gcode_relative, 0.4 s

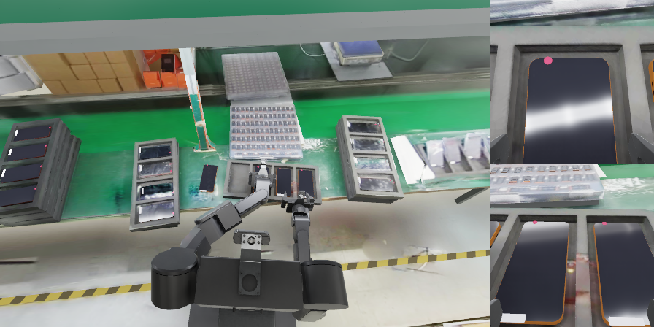R 445 -216 83, 94 1 -35, 1 -100 0, 99. L 547 -52 54, 65 -1 -76, -2 -100 0, 83. Camera -91 17 1198, 53 1 -85, 6 -100 2

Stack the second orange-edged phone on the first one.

T1 G91 G1 X0.0 Y0.0 Z0.0 A0.0 B0.0 C0.0 S99.6
T2 G91 G1 X-0.9 Y-1.4 Z-1.3 A-0.2 B0.2 C0.0 S82.7
